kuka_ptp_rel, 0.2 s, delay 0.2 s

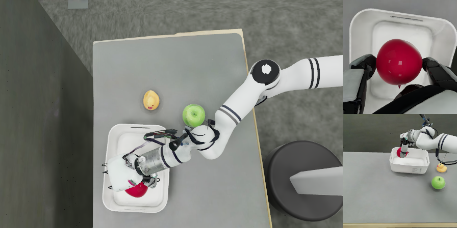R joints -101 67 7 46 28 -33 60, 604 191 123, -1 15 -99, 100 0 -1, 73, tips 26 21 157, 23 119 166, 3 66 88, -17 69 81, -37 69 77. Camera 495 216 961, -2 -27 -96, -100 9 0

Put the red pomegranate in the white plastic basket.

PTP_REL {A1 -1.17, A2 1.66, A3 -0.19, A4 -3.46, A5 -1.26, A6 2.42, A7 1.13}
GRIP(28.3)
